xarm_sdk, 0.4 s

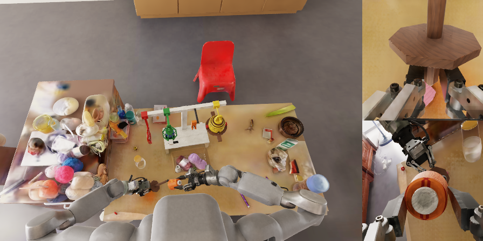R 270 36 242, 1 87 -49, 93 -19 -32, 52. L 284 184 69, 15 -58 -80, -98 -18 -5, 17. Camera 32 10 1451, 46 -1 -89, -4 -100 -1
right.set_servo_cartesian([269.5, 36.0, 241.5, -146.8, -54.1, 50.4])
right.set_gripper_position(499)
left.set_servo_cartesian([284.2, 184.1, 69.4, -176.4, -36.6, -81.6])
left.set_gripper_position(160)

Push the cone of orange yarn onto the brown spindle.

right.set_servo_cartesian([284.1, 39.0, 240.4, -144.9, -53.2, 50.1])
right.set_gripper_position(104)
left.set_servo_cartesian([284.1, 184.0, 69.3, -176.4, -36.6, -81.5])
left.set_gripper_position(0)
